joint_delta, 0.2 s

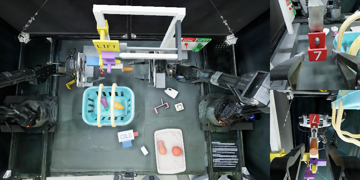R joints -38 10 39 -45 -56 26, 188 -13 210, 1 100 -4, -100 1 -2, 39. L joints 55 3 55 -115 64 152, 192 132 167, -2 -99 -14, -100 2 -1, 53. Camera 1 -1 899, 14 -3 -99, 0 -100 3

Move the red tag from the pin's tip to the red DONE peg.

R510512483511504502501 L486505494486491502501
